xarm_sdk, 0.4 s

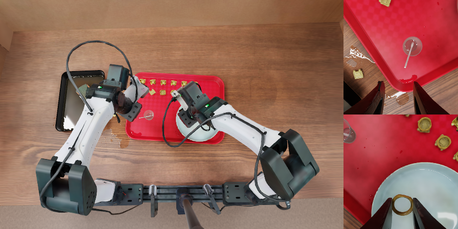R 292 -21 94, 29 24 -92, 62 -78 -1, 24. L 294 175 139, 17 -14 -97, -58 -81 2, 34. Camera 15 30 928, 31 1 -95, -2 -100 -1
right.set_servo_cartesian([291.7, -20.6, 94.0, -179.4, -22.5, 38.1])
right.set_gripper_position(214)
left.set_servo_cartesian([294.2, 175.4, 139.4, 178.9, -12.9, -35.5])
left.set_gripper_position(304)

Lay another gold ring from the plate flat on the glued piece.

right.set_servo_cartesian([373.5, 70.8, 89.9, -180.1, -19.2, 37.8])
right.set_gripper_position(117)
left.set_servo_cartesian([305.0, 212.6, 155.6, 179.5, -14.2, 2.9])
left.set_gripper_position(310)
